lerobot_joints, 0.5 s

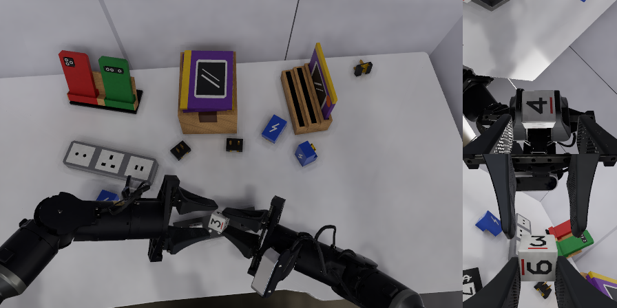R joints 33 72 -21 -37 -46 -17, 223 -38 183, 49 86 -13, 72 -32 61, 26. L joints -29 81 -55 -71 52 -37, 226 0 206, 4 -88 -47, 71 -30 63, 47. Camera 100 -34 799, 37 -3 -93, -7 -100 0
{"right_j1.pos": 32.8, "right_j2.pos": 72.1, "right_j3.pos": -20.8, "right_j4.pos": -37.1, "right_j5.pos": -46.2, "right_j6.pos": -17.1, "right_grip.pos": 26, "left_j1.pos": -29.3, "left_j2.pos": 81.1, "left_j3.pos": -54.9, "left_j4.pos": -70.9, "left_j5.pos": 52.4, "left_j6.pos": -37.5, "left_grip.pos": 48}

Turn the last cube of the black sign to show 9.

{"right_j1.pos": 43.5, "right_j2.pos": 68.1, "right_j3.pos": -29.3, "right_j4.pos": -34.3, "right_j5.pos": -7.0, "right_j6.pos": -18.6, "right_grip.pos": 14, "left_j1.pos": -18.5, "left_j2.pos": 66.6, "left_j3.pos": -52.3, "left_j4.pos": -41.0, "left_j5.pos": 54.5, "left_j6.pos": -30.6, "left_grip.pos": 48}
